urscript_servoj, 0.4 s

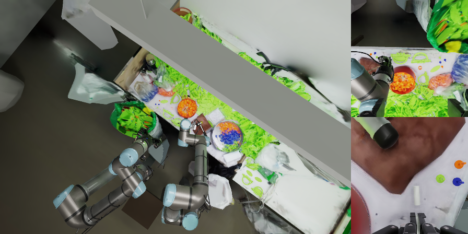R joints 117 -52 89 -127 -90 -84, 540 170 13, 0 -1 -100, -93 -36 1, 6. L joints 72 -126 111 -103 -83 -15, 376 302 433, 48 -2 -88, 2 100 -1, 88. Camera 454 199 1499, 7 5 -100, 57 -82 0
servoj([2.0353, -0.9140, 1.5548, -2.2092, -1.5754, -1.4686]) # right
rq_move(237) # right
servoj([1.2551, -2.2022, 1.9456, -1.7996, -1.4439, -0.2634]) # left
rq_move(0) # left

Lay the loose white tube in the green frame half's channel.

servoj([2.0939, -0.9144, 1.4363, -2.0922, -1.5742, -1.3418]) # right
rq_move(255) # right
